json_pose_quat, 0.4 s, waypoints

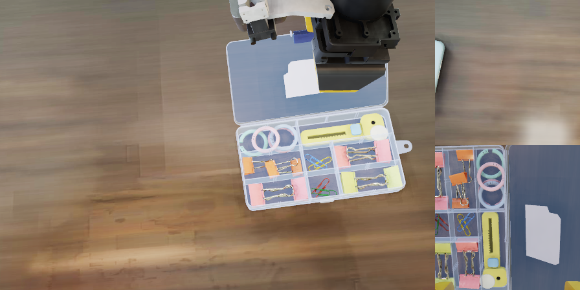R 315 -77 158, -3 22 -97, 100 4 -3, 50. L 270 354 321, 48 -1 -88, -1 -100 1, 94. Camera 12 17 707, 37 1 -93, -7 -100 -4
{"right": {"position": [0.315, -0.077, 0.158], "rotation": [0.091, -0.690, -0.715, -0.069], "gripper": 0.050}, "left": {"position": [0.270, 0.354, 0.321], "rotation": [0.003, 0.969, -0.003, 0.249], "gripper": 0.094}}

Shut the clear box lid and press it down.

{"right": {"position": [0.317, -0.073, 0.148], "rotation": [0.083, -0.686, -0.721, -0.063]}, "left": {"position": [0.270, 0.354, 0.322], "rotation": [0.004, 0.968, -0.002, 0.249]}}
